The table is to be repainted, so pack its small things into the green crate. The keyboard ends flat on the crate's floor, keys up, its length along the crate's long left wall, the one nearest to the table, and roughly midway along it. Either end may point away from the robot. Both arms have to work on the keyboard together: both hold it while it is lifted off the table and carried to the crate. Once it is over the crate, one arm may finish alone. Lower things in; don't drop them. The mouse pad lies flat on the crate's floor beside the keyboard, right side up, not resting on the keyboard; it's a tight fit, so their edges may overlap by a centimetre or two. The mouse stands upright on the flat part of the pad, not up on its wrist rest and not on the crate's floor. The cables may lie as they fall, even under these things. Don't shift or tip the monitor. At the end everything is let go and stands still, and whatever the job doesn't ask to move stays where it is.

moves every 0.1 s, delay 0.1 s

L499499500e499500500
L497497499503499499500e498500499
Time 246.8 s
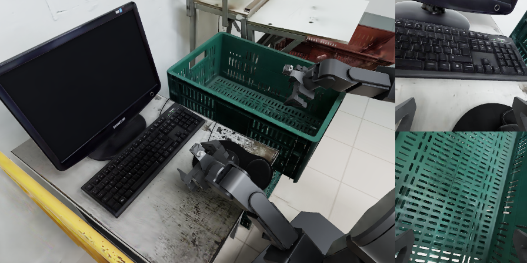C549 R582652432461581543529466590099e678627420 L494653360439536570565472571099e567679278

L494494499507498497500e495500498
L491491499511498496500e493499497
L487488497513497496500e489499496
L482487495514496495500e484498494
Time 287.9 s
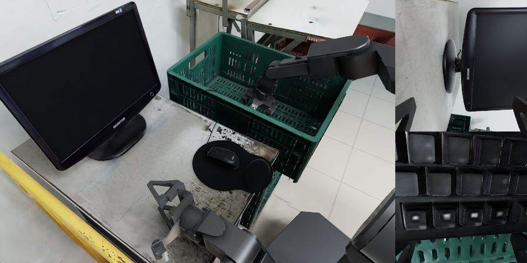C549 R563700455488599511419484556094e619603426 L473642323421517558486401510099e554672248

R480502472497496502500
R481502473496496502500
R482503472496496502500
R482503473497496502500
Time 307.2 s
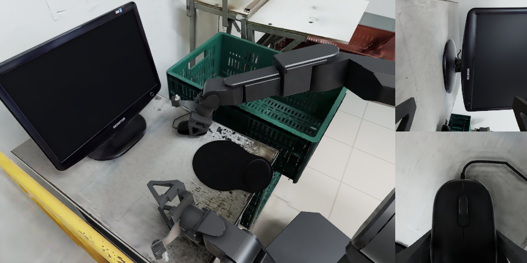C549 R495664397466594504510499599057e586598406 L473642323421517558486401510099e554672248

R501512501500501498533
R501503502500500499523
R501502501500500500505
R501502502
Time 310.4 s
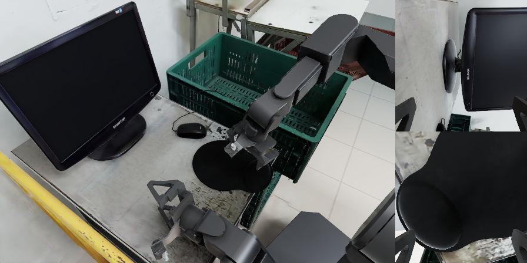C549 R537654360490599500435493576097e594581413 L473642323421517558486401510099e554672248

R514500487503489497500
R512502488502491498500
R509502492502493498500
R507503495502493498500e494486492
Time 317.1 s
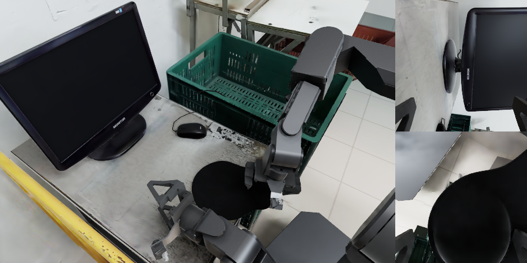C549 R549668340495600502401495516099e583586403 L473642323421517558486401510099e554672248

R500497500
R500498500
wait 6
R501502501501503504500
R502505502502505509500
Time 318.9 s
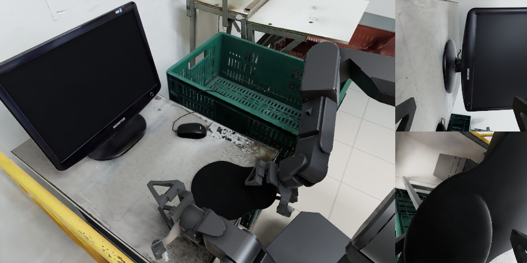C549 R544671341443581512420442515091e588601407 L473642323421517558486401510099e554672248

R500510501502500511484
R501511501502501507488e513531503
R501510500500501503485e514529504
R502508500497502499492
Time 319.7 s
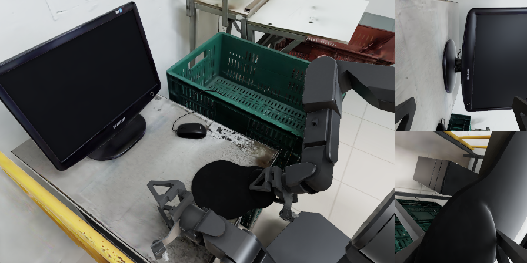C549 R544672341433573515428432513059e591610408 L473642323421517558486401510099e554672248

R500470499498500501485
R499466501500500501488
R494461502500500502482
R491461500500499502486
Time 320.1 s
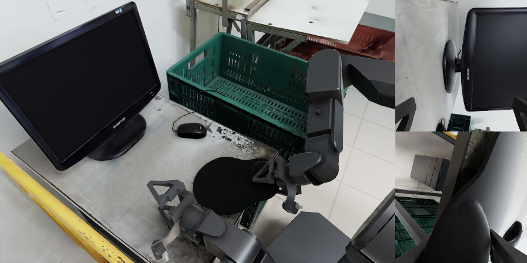C549 R543658342433572515429431515044e591601410 L473642323421517558486401510099e554672248

R486461502501499502482e492457499
R483461502501499502487e492453497
R479462503502499503481
R478468503500500503485
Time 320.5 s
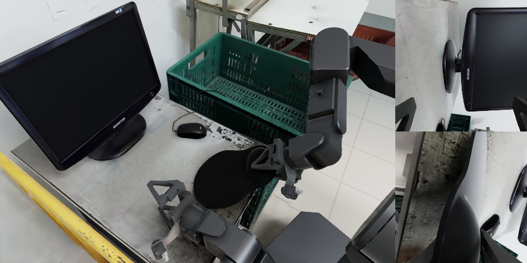C549 R537641344431570516431429514026e590587410 L473642323421517558486401510099e554672248

R479478503500500501483
R482484503500500500487e496471492
R488485501500501501482e496471492
R493483503503501502482
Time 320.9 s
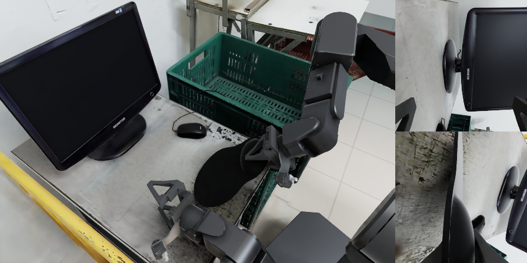C549 R531632344430569514432428514018e590577409 L473642323421517558486401510099e554672248

R498494500501500500483
hold
R498500499
hold
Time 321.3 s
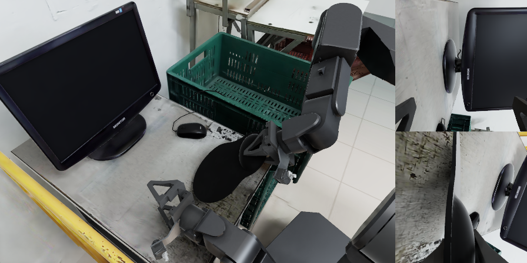C549 R531631345430570515432428514018e590573408 L473642323421517558486401510099e554672248

hold
hold
hold
hold
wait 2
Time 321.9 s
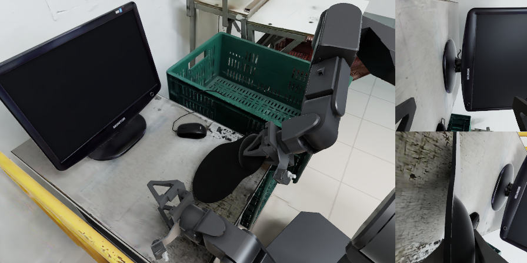C549 R530631345430570515432428514018e591570408 L473642323421517558486401510099e554672248

hold
R501477507500501500490
R502455513500503500490
R500440522501504504490
R503446528500504503490e536450508
R507465531500504501490e537461510
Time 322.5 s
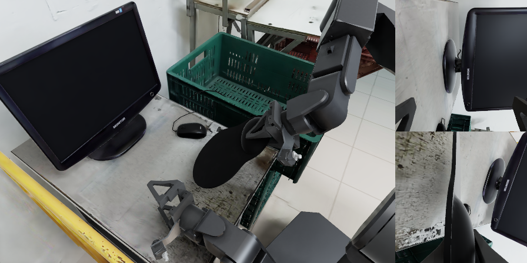C549 R531616349431571517431429516018e596561410 L473642323421517558486401510099e554672248

R508472536502504502490
R509485531500504500490
R510492533499504500490
R510494534500503500490
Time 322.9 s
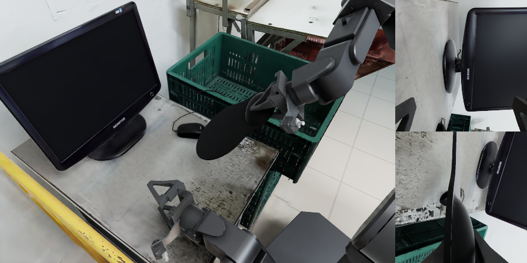C549 R534607361432570520432429518018e610551415 L473642323421517558486401510099e554672248

R511493542500505501490e537494515
R508495528500504501490e525494508
R509498528501504500490
R510500532500503499490
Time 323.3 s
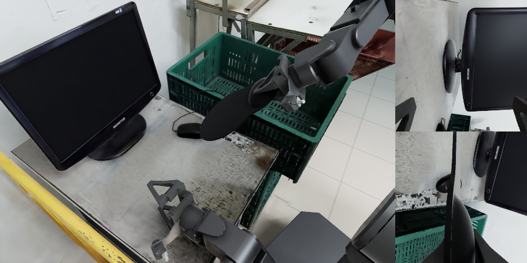C549 R536604372431569522434428521018e621550419 L473642323421517558486401510099e554672248

R513498542500505499490
R508496533500505500490
R506496529500504501490
R508497533500504500490
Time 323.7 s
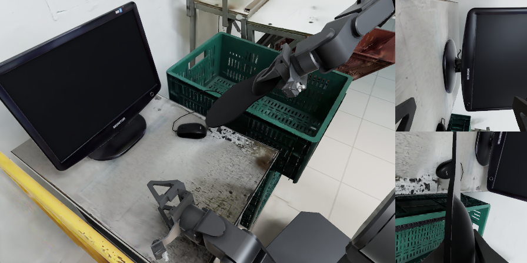C549 R540603382433570524434429523018e630550422 L473642323421517558486401510099e554672248

R512497544500506500490
R508496534500506501490
R507498530501505500490
R509500533501503499490
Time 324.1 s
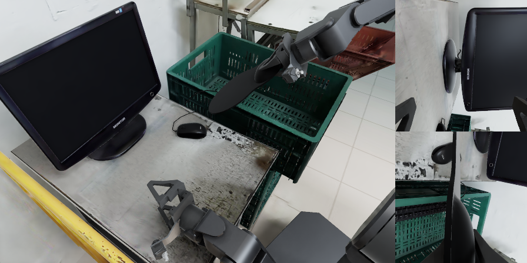C549 R543602393434570526435429526018e638551424 L473642323421517558486401510099e554672248

R511499543500505500490e528509507
R509498535500506501490e522509506
R508502530498505501490
R509506530498503499490
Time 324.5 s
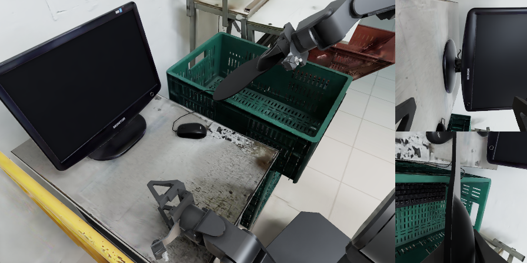C549 R546601405435570529435429527018e646552426 L473642323421517558486401510099e554672248

R512507541498506499490
R509506532499506500490
R509509529499505499490
R510514532498503497490
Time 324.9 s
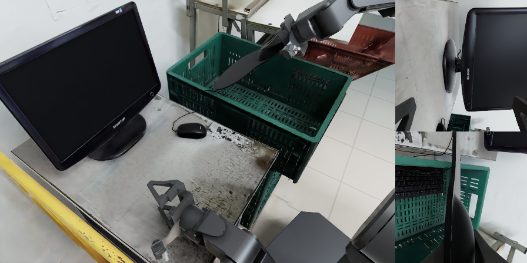C549 R548601416435570531436428529018e652554426 L473642323421517558486401510099e554672248

R513515543498505497490
R511511534498506499490
R510512529498505499490
R511516530498503498490
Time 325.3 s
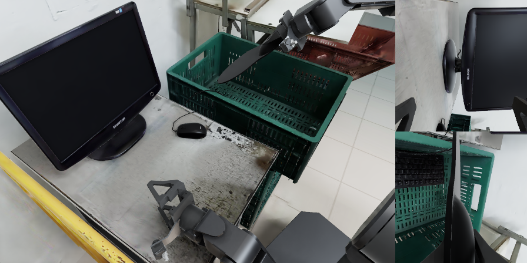C549 R551603427437571532436430531018e655555427 L473642323421517558486401510099e554672248

R514517542498506497490
R512514532498506498490
R510513530498505498490e507512504
R512516532498503497490e507514504
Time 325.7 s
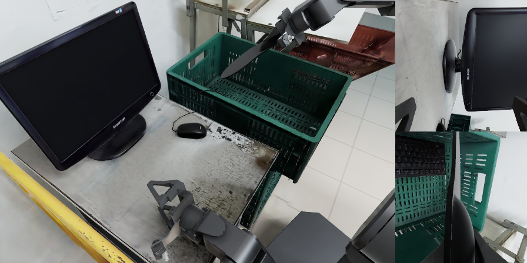C549 R554606438441573534435432534018e657558427 L473642323421517558486401510099e554672248

R513517542497506499490
R512510531498505500490
R511510528499504499490
R511514532499503498490
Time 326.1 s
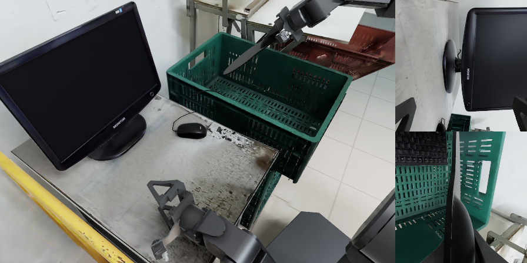C549 R557609449442574534435433536018e659560428 L473642323421517558486401510099e554672248

R514517541498506498490
R512515529498506498490
R512521525498504498490
R512527526498502497490
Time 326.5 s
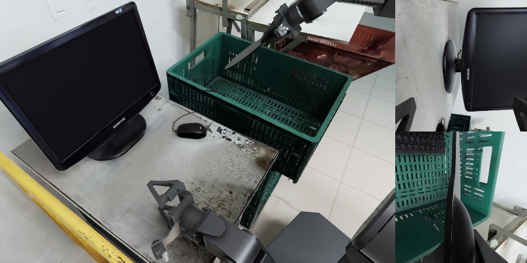C549 R558611459443574535437433539018e658562429 L473642323421517558486401510099e554672248

R515531529498505496490
R512537523498504497490
R508540515498502498490
R509544512497502497490
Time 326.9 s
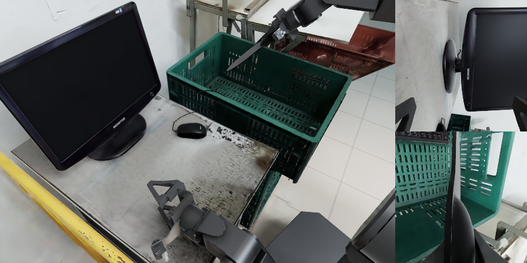C549 R561620467446576536436435541018e657565430 L473642323421517558486401510099e554672248

R509547509498501496490
R508545508499501497490
R507545505498501498490
R506546502498501498490
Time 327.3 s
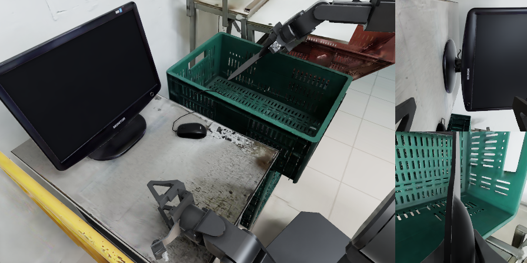C549 R563634471448577536436437543018e656571431 L473642323421517558486401510099e554672248

R505544501
R504540500
R504528499
R504523500
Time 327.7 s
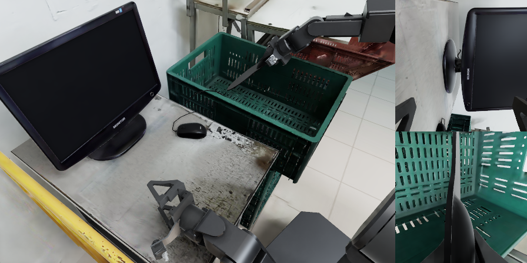C549 R564649472449578535435438544018e654578432 L473642323421517558486401510099e554672248

R503521500
R504524499
R504523498
R504519499
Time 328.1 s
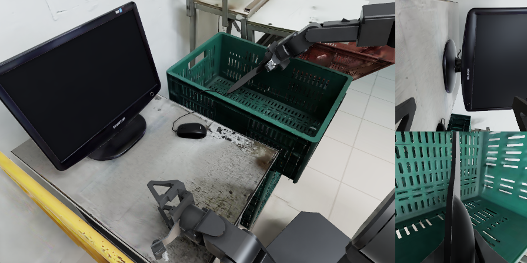C549 R564653472449578535435438544018e653580433 L473642323421517558486401510099e554672248

R504516499
R503516499
R504517498
R504518498
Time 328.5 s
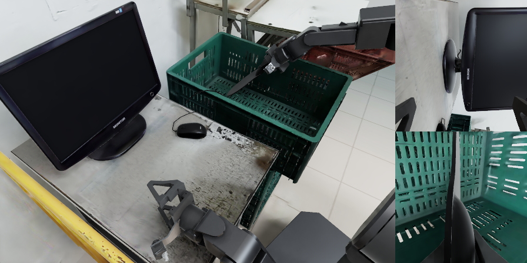C549 R564656473449578536436437544018e652582433 L473642323421517558486401510099e554672248

R504515498
R503511498
R503508498
R503508499e502507500
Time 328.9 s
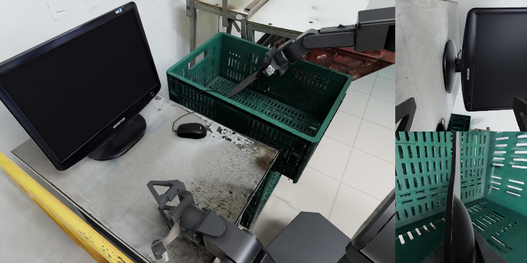C549 R564658472449578536435438544018e652583433 L473642323421517558486401510099e554672248

R503508499
R503508498
R503504499
R502502500
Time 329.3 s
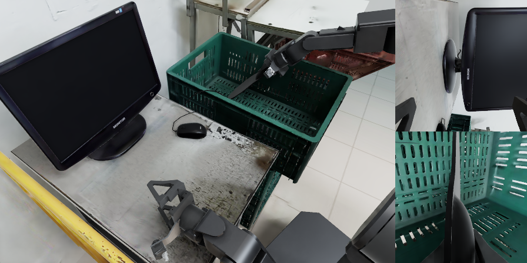C549 R565660472450579535435438544018e652584433 L473642323421517558486401510099e554672248

hold
R501501499
R501501499
hold
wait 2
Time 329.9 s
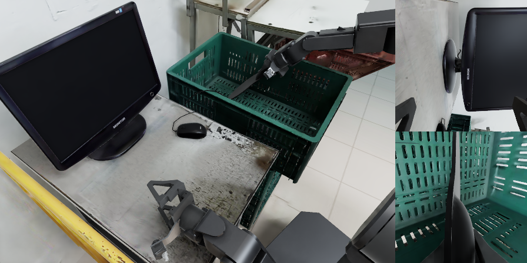C549 R564660472449579535435438544018e652585433 L473642323421517558486401510099e554672248

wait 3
R500512500500500500504
R500523500
R503527500
R501523500
R504513497500500498514
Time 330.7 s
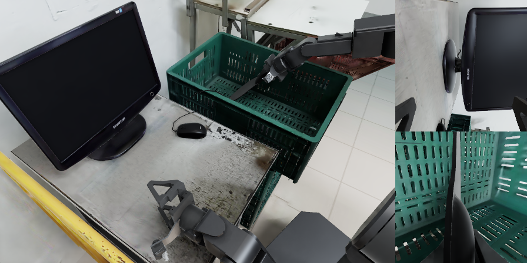C549 R564666473448578536436437544018e651588433 L473642323421517558486401510099e554672248

R511513492499500497510
R517514487498499497511
R521512485498499497505
R524521487498500496506
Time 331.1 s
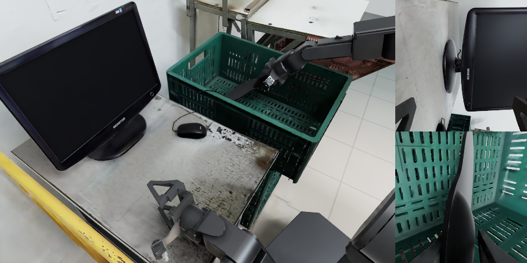C549 R568669469450579535434439544032e653590433 L473642323421517558486401510099e554672248

R521528486497500496500
R518533485497499496509
R518533487498499496508
R518534491498500496513
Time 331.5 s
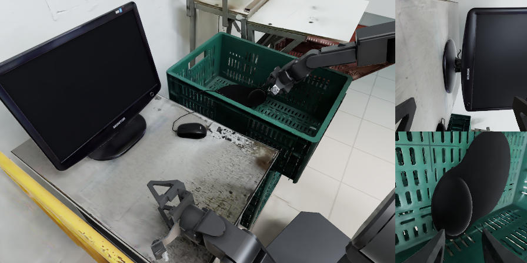C549 R574679465453582532432443546041e656594433 L473642323421517558486401510099e554672248

R517538491498500496509
R515541493498500495515
R514542495498500495511
R507527498499500497506
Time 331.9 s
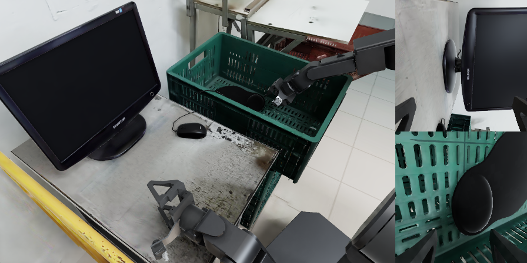C549 R579693462457585530430447548058e655599432 L473642323421517558486401510099e554672248

R505517496497500494506
R506511498495500492505
R504509498495500491508
R504506501495500490506
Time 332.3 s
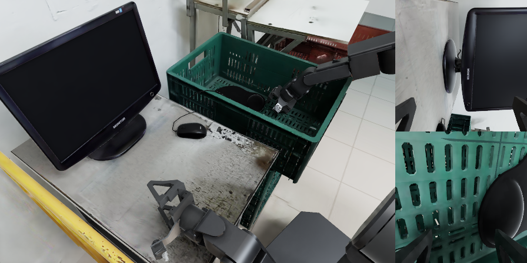C549 R583700459465591523425458551064e651601432 L473642323421517558486401510099e554672248

R502502503495500491507
R500500506496500491505
R500500505496500491505
R500500505497501491500
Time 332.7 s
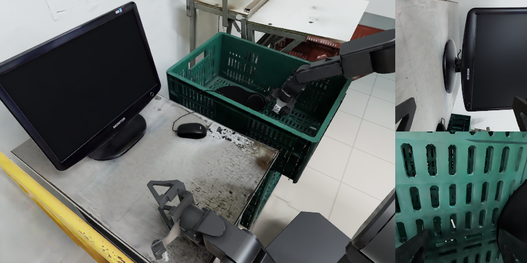C549 R584702458478597514420474554071e644601432 L473642323421517558486401510099e554672248

R498497506498501494513
R497495508499500496512
R500493507500500497523
R500491505501500499517
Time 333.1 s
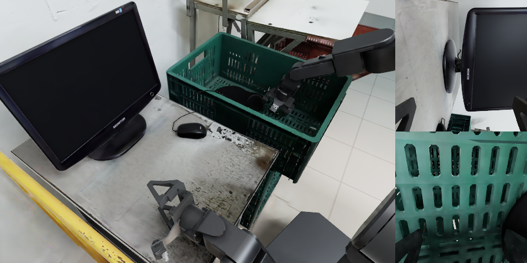C549 R584702458485598511419482555090e640600432 L473642323421517558486401510099e554672248

R498476502501500500510
R498462500
R491449498500501500500
R486446496498503500500
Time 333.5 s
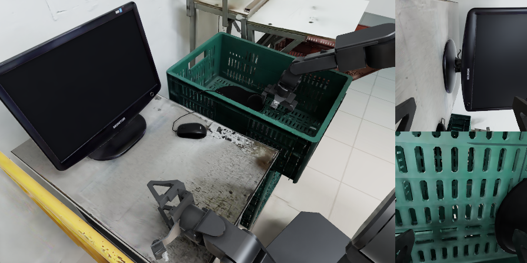C549 R584692457488599510419485557099e641594432 L473642323421517558486401510099e554672248

R477446490497504499500e500478501
R474446487496506498500e493479499
R470447486495507499500
R468446487497506498500
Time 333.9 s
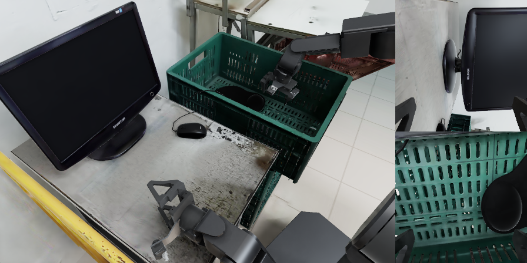C549 R578675451492600503424492565099e641587432 L473642323421517558486401510099e554672248

R468448487498507498500
R471453486498509498500
R471459482499510498500
R470461479499510499500
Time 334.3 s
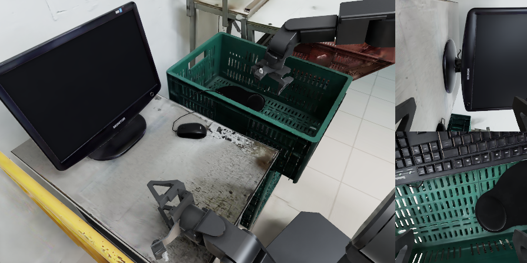C549 R564654443494600496436499577099e633575430 L473642323421517558486401510099e554672248

R468463472499509501500
R466466468500510501500
R470474469500508501495
R472479472501506502495e487490494
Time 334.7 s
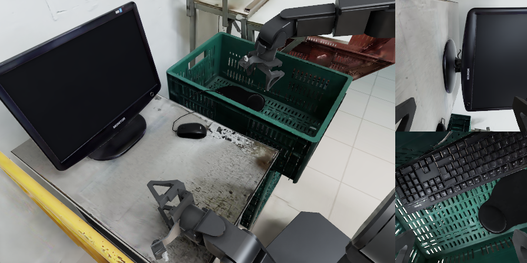C549 R550641433491599496450499587098e627568428 L473642323421517558486401510099e554672248

R476482476500507502500e490493495
R473485474499508504500
R470488474501508505500
R473487475501506505500
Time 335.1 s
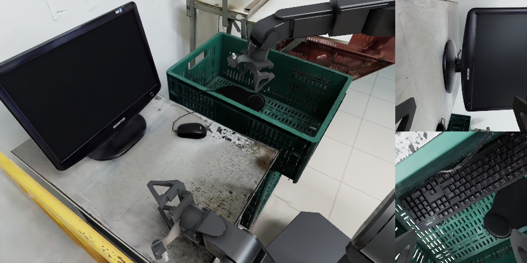C549 R541637425487599498464497593094e622566426 L473642323421517558486401510099e554672248

R472490476501507505500
R469493478501509506500
R472496477501506506500
R472501477501506506500
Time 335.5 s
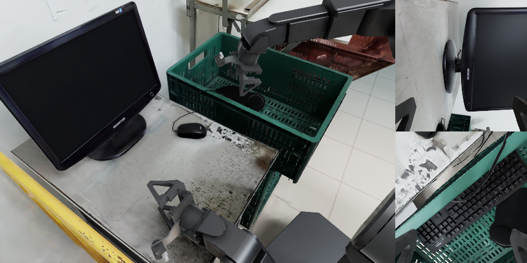C549 R529634418478598501477494597094e615566423 L473642323421517558486401510099e554672248

R471505480501509507500
R472506479501508506500
R473513476501507505500
R471515477501508506500
